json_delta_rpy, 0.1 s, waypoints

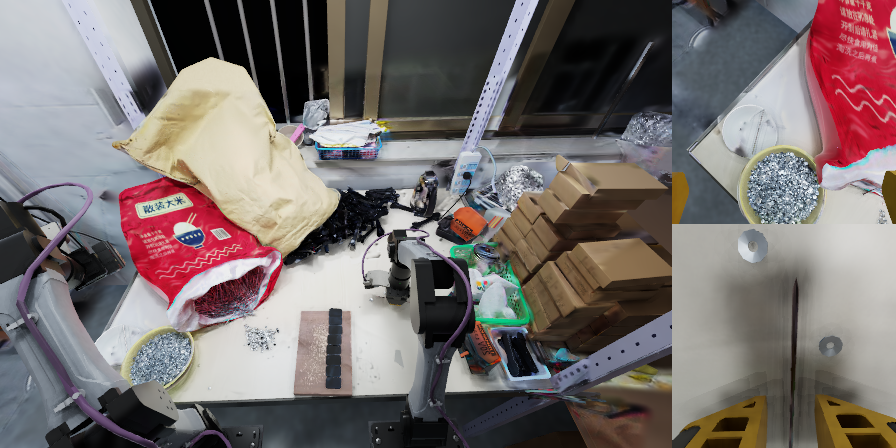R 361 -240 21, -1 0 -100, 98 -21 -1, 20. L 236 443 354, 46 41 -79, 67 -74 0, 93. Camera -91 -50 827, 69 -1 -72, -3 -100 -1

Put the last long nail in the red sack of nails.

{"right": {"position": {"x": 5.5, "y": -0.1, "z": -11.1}, "rotation": {"roll": 0.1, "pitch": 0.1, "yaw": -0.1}}, "left": {"position": {"x": 0.8, "y": -0.6, "z": 0.7}, "rotation": {"roll": 0.1, "pitch": 0.0, "yaw": -0.4}}}
